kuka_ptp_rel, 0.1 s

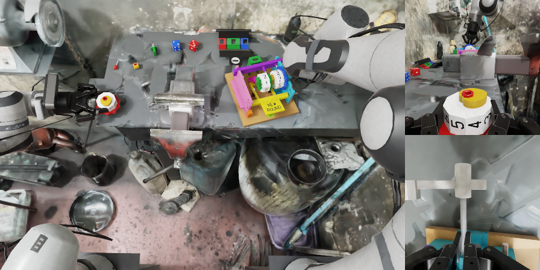R joints -5 29 3 -114 7 156 64, 669 -332 85, 22 6 -97, -93 -27 -23, 8. L joints 71 71 -46 -99 -28 109 134, 558 332 61, 11 -99 -10, -99 -11 0, 63. Camera 72 -2 922, 39 0 -92, 2 -100 1

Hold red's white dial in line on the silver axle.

R: PTP_REL {A1 -2.40, A2 -0.02, A3 2.58, A4 -1.74, A5 1.95, A6 3.80, A7 -2.53}
R: GRIP(0.0)
L: PTP_REL {A1 0.02, A2 -0.06, A3 0.00, A4 -0.08, A5 -0.03, A6 0.17, A7 0.04}
L: GRIP(22.3)
